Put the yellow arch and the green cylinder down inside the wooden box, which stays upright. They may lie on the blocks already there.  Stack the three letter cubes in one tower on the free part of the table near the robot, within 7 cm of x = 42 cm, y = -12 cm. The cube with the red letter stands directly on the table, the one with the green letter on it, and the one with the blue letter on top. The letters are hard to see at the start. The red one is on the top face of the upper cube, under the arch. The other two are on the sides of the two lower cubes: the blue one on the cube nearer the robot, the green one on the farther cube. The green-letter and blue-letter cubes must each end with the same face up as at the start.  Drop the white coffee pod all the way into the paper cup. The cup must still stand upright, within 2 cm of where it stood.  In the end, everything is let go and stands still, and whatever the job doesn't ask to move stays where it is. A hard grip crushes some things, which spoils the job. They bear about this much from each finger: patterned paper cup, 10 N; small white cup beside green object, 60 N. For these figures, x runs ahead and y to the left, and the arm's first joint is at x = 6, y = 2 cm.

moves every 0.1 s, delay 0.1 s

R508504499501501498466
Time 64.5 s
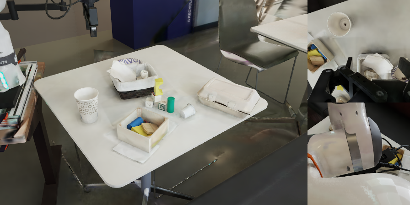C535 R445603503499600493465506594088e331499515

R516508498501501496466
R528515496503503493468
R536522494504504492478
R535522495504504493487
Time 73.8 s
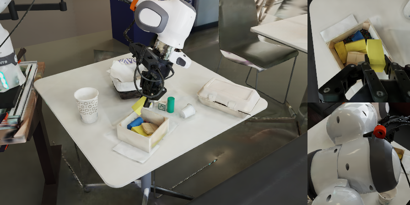C535 R493645455463591483454498589030e416541514

R502499489492498509490
R502497490493499507490
R502494490494500505490
R501492490494500504490
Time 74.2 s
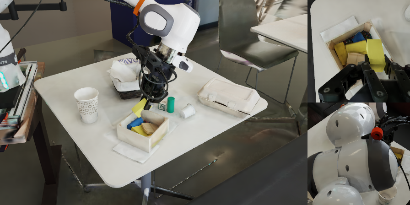C535 R493647454459589481453497588030e418545514

R500491490494500504490
R500491491494500504490
R501493494495500503490
R502496497496501501490
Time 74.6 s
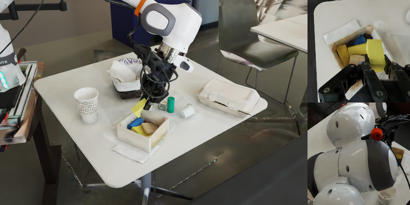C535 R493645452456587478452498588030e419547513

R501499499
hold
hold
hold
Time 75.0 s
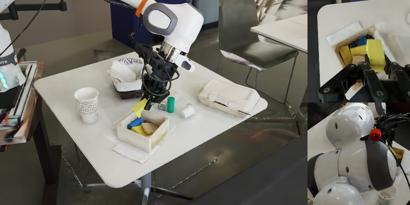C535 R494645451456587477453500588030e420548513

hold
hold
hold
hold
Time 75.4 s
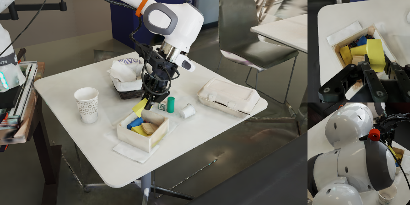C535 R494645452456587476453500588030e420548514

R500510500
R501521500
R502532500
R504539499
R506533500
R506523501502499497490
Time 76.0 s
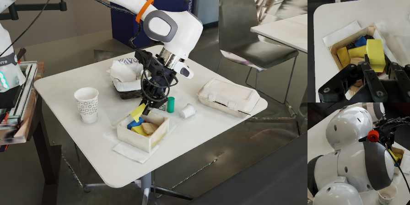C535 R492652451453585475453500588030e421551514

R508513501502499497514
R509506501502500496514
R509504501502500496514
R509504501502500496509
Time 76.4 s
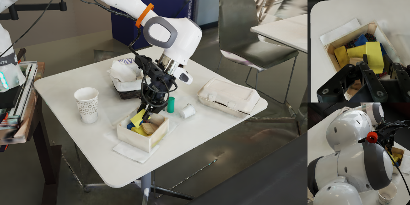C535 R491655451453585475453500588040e422553514

R508504501502500496500
R508504501502500496500
R507504502502500497500
R504503502502500498500
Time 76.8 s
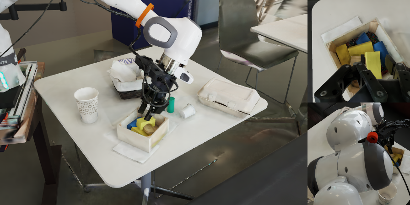C535 R493656451455585475452501588045e422553514

R502502502
R501501502
hold
R500487502
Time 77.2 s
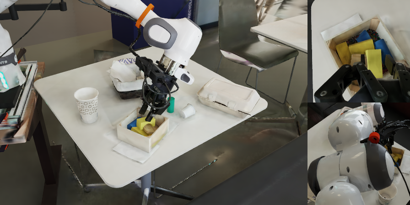C535 R494656451456586476452500588045e421553513

R500475501
R500469502501504495508
R498466503501508491508
R498471507501513487506
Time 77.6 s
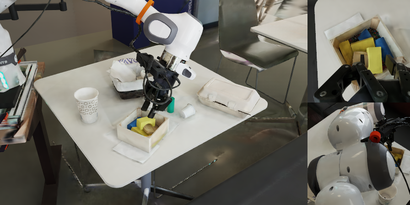C535 R496652452459588476454502589049e420550513

R497478510501515484500
R499484516501516483500
R500489522501517482500
R504492529501517482500
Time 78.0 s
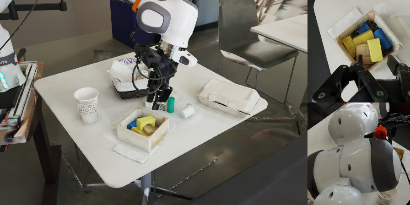C535 R501645453473595482468508594053e416541513

R507493534500517482500
R510495537500517482500
R511497537500517482500
R511498535500517482500
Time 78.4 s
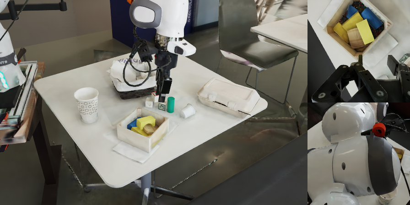C535 R508643462490599486488513598053e412534517

R510499533500516482500
R509501530500516482500
R508503529501516482500
R506506525501517482500
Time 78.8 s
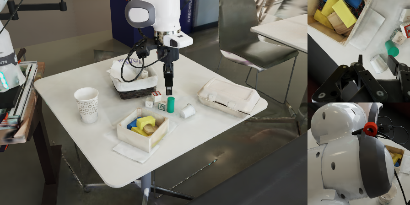C535 R517642472509599486508513599053e410530522

R504508522500517482500
R500511518500516482500
R497512514500515484500
R493510509500511489500
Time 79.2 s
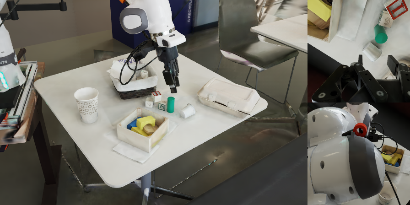C535 R523645479527595484527509596053e409529526

R492509506500509490500
R493509503499508491500
R493510502499507492500
R492511501499507493500
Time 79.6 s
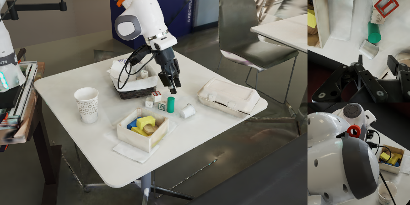C535 R524647481537591481538504592053e409529529

R493512501499506493500
R493513499499506493500
R493513499498505495500
R493511498498503497500
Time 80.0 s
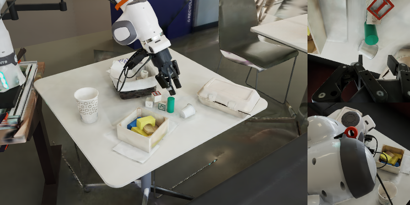C535 R524649482543588479545499589053e409530530

R494508497
R494505497
R494503497
R494503497
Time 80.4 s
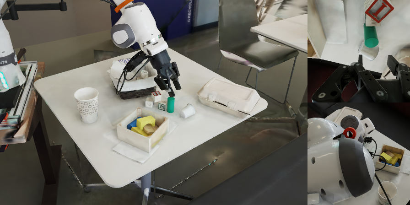C535 R524651482545586477548498588053e410531530

R493504498
R494503498
R495502498
R497501499
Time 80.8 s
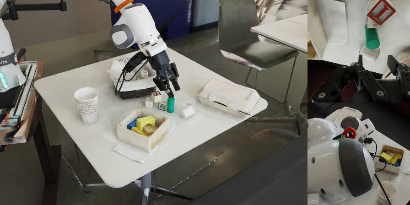C535 R523651482545586477548499588053e410531530

hold
hold
hold
hold
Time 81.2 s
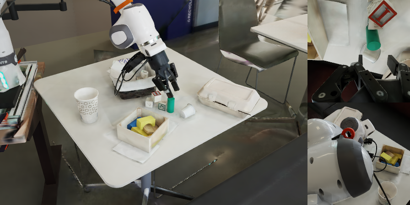C535 R522652482544586476547500588053e410531531

hold
hold
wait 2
R499511501
R498522502
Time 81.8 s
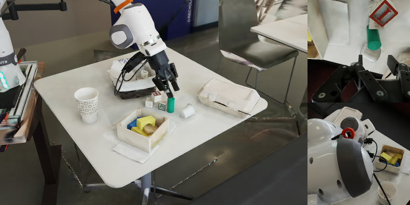C535 R522652482544586476547500588053e410531531

R497532503
R498538504
R499529502
R502518500
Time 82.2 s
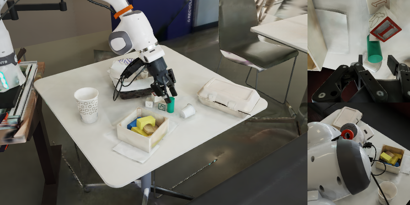C535 R520660483544587476547501588053e412534531

R504506500
R506500500
R506498501
R505499502
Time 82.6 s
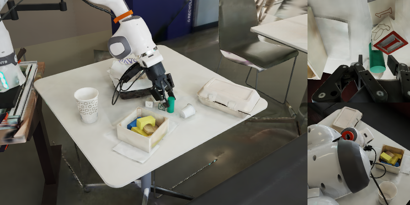C535 R519663482543586475547502588053e414537530

R505499502
R504500502
R504500502502500499460
R504500502502500500460
R504499501502500500460
R504499502502499500460
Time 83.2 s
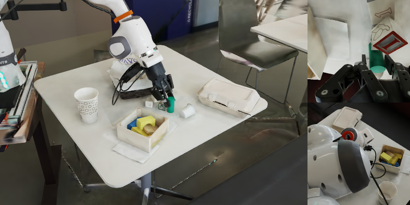C535 R519663482544586475547502588036e414537530

R504499502502499500469
R503499501502500500472
R502500501501500500472
R500500502501500500472
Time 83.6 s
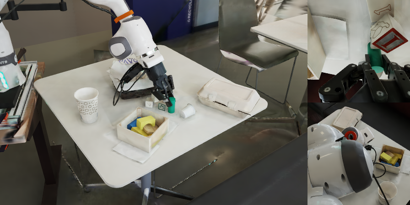C535 R520663482544586476547500588029e414537529

hold
hold
hold
hold
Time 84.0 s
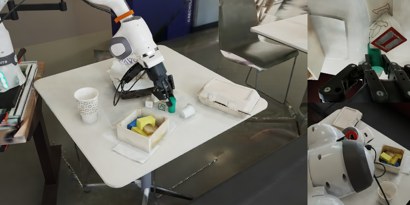C535 R521663483545586477547500588029e414536529

R501489499
R503477498
R502467495501495507490
R499460492501491513490
R494458485501487517490
R490458479501486519490
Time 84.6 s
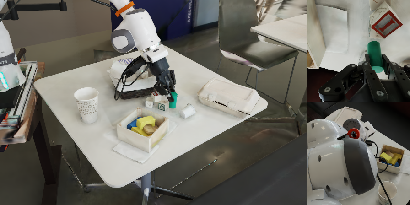C535 R521656482540590481542501591029e411532527

R483465470501486519490
R479472464501486519490
R482482468500490515490
R480487466499490514490
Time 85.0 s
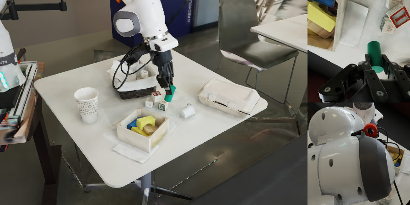C535 R517645475525596489528504596029e407526522

R479491466499489515490
R481493470499490514490
R480491465499490515490
R479490461499489516490
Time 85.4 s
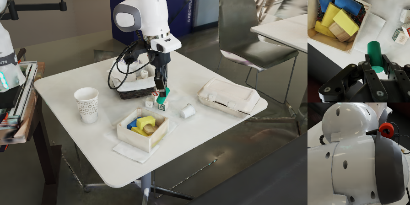C535 R510642466513599493516505599029e405525517

R484492466499491513490
R484494463498491514490
R482497460498490515490
R485500463498491514490
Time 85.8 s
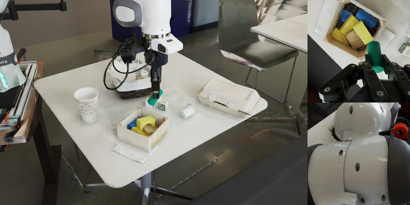C535 R503637457500600496504504600029e405526512

R486504463498490515490
R488508465497490515490
R491510469497491515490
R495514474497491514490
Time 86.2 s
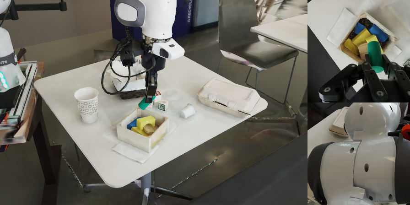C535 R496636447486599497492501600029e408530507

R498517479497492513490
R501517482496493512490
R502516484496494511490
R503513487496496508490
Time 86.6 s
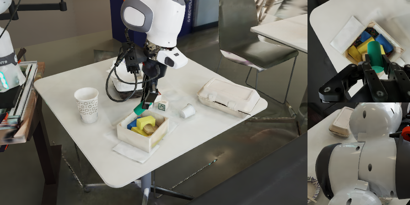C535 R494639444477597497484499599029e411535505

R504513488496496507490
R503512490496496507490
R502513490496496508490
R503513491496497507490
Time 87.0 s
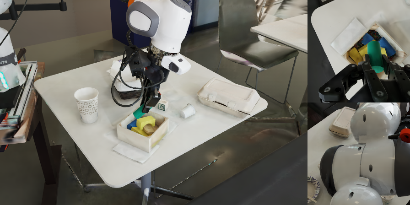C535 R494642443472596496479498598029e414540503

R504511491496498505490
R504509492496499504490
R503506492495500503490
R502505493495500503490
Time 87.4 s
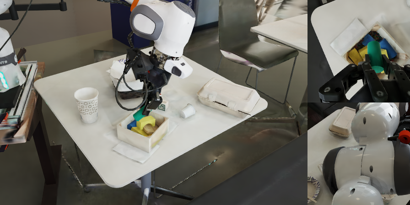C535 R494643442469595496477496597029e415543502

R502504493495500503490
R502505494496500503490
R502505495496501502490
R502504496497501501490
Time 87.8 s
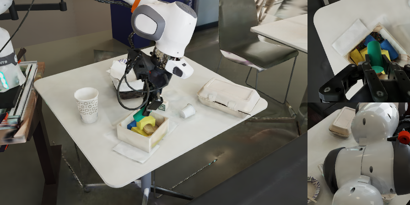C535 R494644441467594494476498597029e416545502

R501502498
hold
hold
R499498500
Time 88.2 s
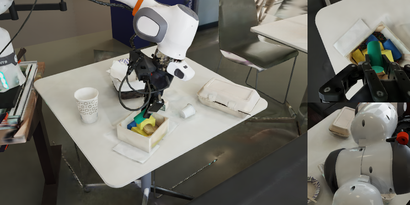C535 R495645441467594492476500597029e417547502

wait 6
R499499502
R499499502
R498509503
R498519503
R499528503
R503535502
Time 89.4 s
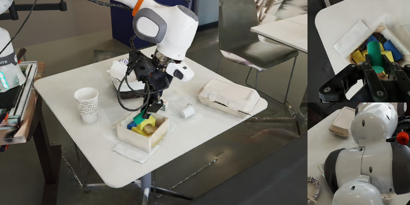C535 R493646441466594493477499597029e417547502

R505531501
R505524502
R506515501500500497516
R506508501500501497516
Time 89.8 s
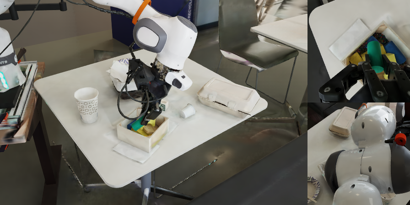C535 R492653441464593492477499597029e418550502

R507506501500501497516
R507506501500500497510
R507506501500500497500
R507506501500500497500
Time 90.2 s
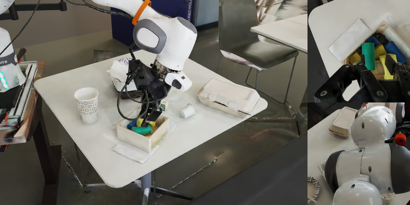C535 R492653441464593492477499597045e418550502

R506506501
R504505501
R502504501
R501503501
